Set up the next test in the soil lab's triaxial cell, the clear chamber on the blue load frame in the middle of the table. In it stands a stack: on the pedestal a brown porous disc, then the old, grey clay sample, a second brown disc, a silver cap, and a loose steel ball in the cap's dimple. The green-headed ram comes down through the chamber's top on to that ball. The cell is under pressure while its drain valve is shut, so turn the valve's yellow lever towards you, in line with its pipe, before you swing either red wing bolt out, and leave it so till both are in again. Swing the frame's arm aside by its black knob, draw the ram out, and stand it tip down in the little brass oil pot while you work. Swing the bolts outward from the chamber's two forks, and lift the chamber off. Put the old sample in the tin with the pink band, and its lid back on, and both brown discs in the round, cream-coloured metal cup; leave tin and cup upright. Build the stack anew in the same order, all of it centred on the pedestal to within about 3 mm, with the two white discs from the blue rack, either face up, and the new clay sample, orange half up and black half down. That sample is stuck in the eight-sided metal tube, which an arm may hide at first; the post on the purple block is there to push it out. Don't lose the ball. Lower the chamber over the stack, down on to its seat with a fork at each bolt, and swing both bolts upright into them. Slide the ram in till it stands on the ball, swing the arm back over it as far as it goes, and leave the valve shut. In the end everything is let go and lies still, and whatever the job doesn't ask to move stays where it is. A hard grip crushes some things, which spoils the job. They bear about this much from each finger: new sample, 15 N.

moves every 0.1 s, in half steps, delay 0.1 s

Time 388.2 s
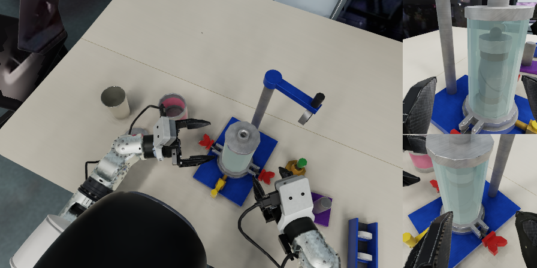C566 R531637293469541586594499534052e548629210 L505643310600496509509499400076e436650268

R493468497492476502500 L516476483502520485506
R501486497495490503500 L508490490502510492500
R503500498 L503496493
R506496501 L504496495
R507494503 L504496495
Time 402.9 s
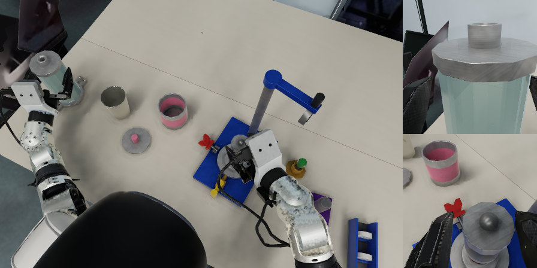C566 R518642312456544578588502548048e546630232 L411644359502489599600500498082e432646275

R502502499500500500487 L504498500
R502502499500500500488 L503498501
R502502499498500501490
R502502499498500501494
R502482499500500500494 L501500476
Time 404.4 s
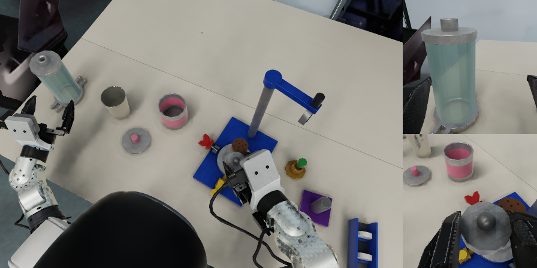C566 R515636299457545578588502548038e547631226 L418644337515493599599499485082e434652253

R498516478 L546498472491524494494
R497514480 L552496473490526492492
R500524477 L560496468488532491493
R502522480 L546498472490524492500
R497520480 L550496471490526492495
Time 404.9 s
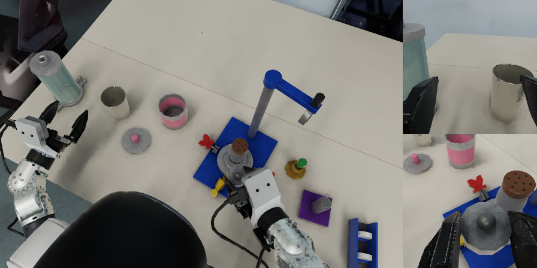C566 R516642294458545578589502546038e546633217 L430643331536499593593493464071e432651248

R499526475 L559498466488532491495
R498524478 L546498472491526494500
R496522479 L548496471490526492494
R496526474 L556496465488532491495
R496524479 L543498471489526493500
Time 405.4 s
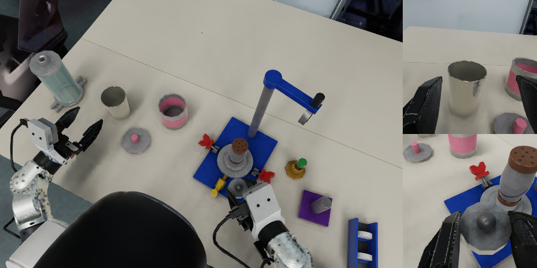C566 R517648289458545579589502546038e545634209 L441642325555503584583486446063e431650246

R496522479 L548496471490526495495
R499530475 L558498464489530493495
R500528477 L546498472490524495500
R499526479 L549498470489526493494
R499532472 L556498465488532491494
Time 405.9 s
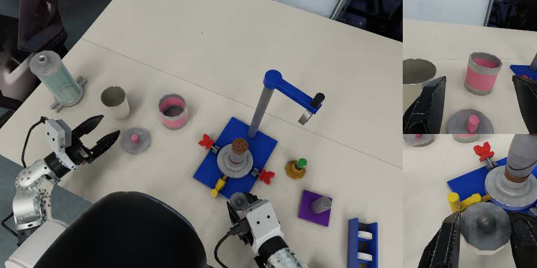C566 R518654284458544579588502547038e542633201 L452641319571506570570479431056e429649245

R499528475 L543498471489526493500
R498526478 L547498469489526493494
R498532473 L555498464486530492495
R497530476 L543498471489524493500e486494504
R496528474 L547498469489528493495
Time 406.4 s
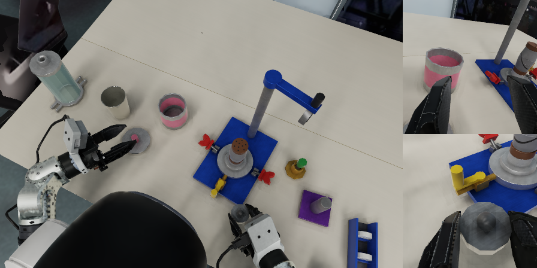C566 R519660279458544579589501546038e539632195 L463640313585508552552471420048e427648246

R496532470 L558496464488532491495
R496528474 L544498473489524493500
R494524483 L547498469486526492494
R491528482 L556496465486532492494
R492524484 L543496471489524493500
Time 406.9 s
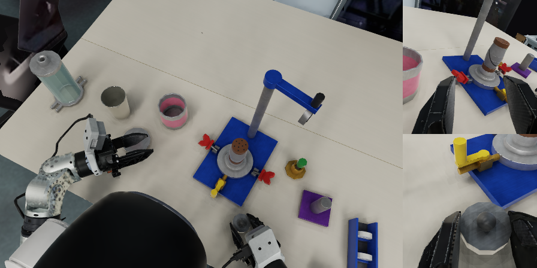C566 R520666274458544579588500547038e536632192 L474639308594507533533463413040e425648250

R493520488 L542498472487524494495
R490516492 L542498472487524494495
R490518492 L544498473489524493500
R489512493 L526502482491514496500
R489510493 L521502485491512496495
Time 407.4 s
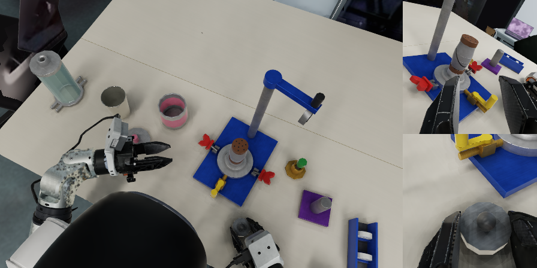C566 R520669273458544579588500547038e535633192 L484638302599505514515457411034e427649255

R487510494 L520500487491512496495
R488510496 L520498487492512495500
R490508495 L517500490493510497500
R490506495 L515500491493508497500
R490506495 L514498492493508497500
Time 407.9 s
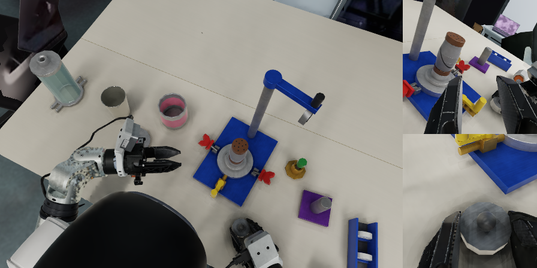C566 R520671273458544579588500547038e535634192 L489638299600504505506454411029e428649258

R488508496 L514500492493508497500
R488508496 L514500492493508497500
R488506496 L509500495493506497500
R489504493 L503500498496502498500
R489504493
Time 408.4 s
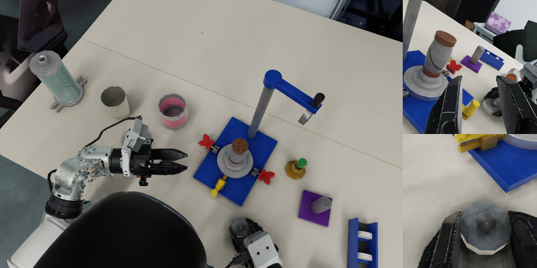C566 R520672273458544579588500547038e534634192 L492638298600503499501452412029e429649260

R489504493
R489504493
R491504494
R493502497
R496502498
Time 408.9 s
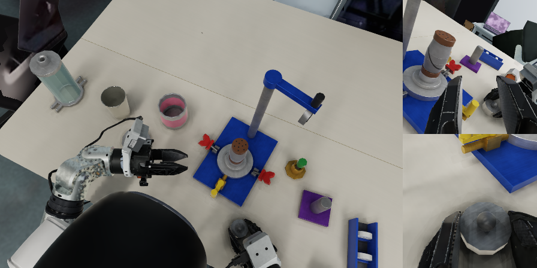C566 R519672273457543579588501547038e534634192 L492638298600503499500452412029e429649260

R498502497
R498502497
R499502498
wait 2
R499502498497500499518
R499502498497500499518
R499496503502500499512
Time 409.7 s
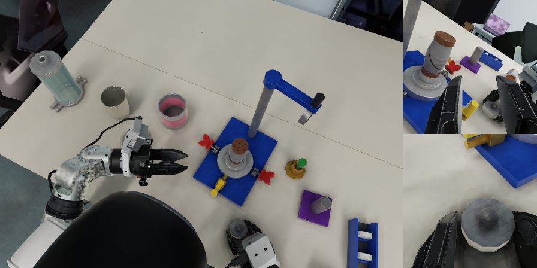C566 R519673272456545578588503548049e534634192 L492638298600502499500451413029e429650260

R503494505
R503494505
R502496503
R504498502
hold
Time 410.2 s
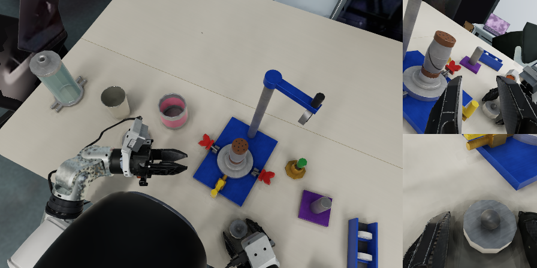C566 R518672272456544578588502548056e534633191 L492638298600502499500451413029e429650260

R511486487
R517474471
R521464461
R520458464
R514446515508498505500
R506434567511498507500
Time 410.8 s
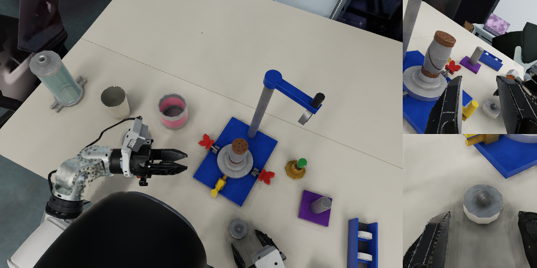C566 R523667266457545578588501548056e536628188 L492638298600502499500451413029e429650260

R500432599513498511500
R499440597510500513500
R499446594507502512500
R502448595505502511500
R506448597505502511500
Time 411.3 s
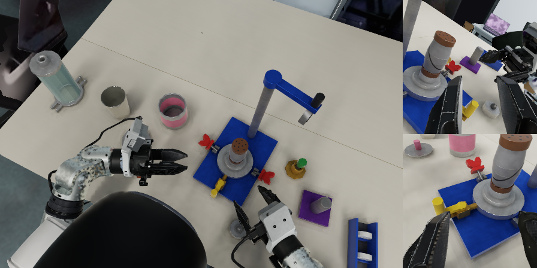C566 R523650288452532582586498551056e542633202 L492638298600502499500451413029e429650260

R509450598505502511500
R509474560502504508500
R508496525499504506500
R508506505
R505500504
